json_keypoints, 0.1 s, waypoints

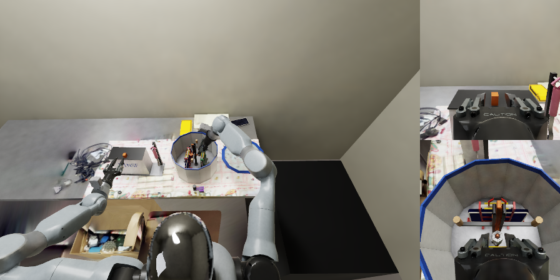R 684 -12 164, 9 46 -89, 98 -18 0, 31. L 603 439 240, 98 -9 -20, -9 -100 0, 39. Camera -51 -62 1164, 64 -2 -77, -5 -100 -2
{"right": {"points": [673.8, -66.8, 270.2, 659.2, -7.5, 163.8, 709.4, -16.7, 164.0]}, "left": {"points": [485.9, 450.1, 264.3, 600.1, 409.5, 240.2, 605.7, 468.4, 240.0]}}

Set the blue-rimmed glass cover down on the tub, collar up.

{"right": {"points": [670.1, -87.2, 321.7, 655.1, -27.5, 215.4, 706.5, -37.4, 215.5]}, "left": {"points": [486.0, 450.8, 264.4, 600.0, 409.6, 240.0, 605.8, 469.4, 240.0]}}
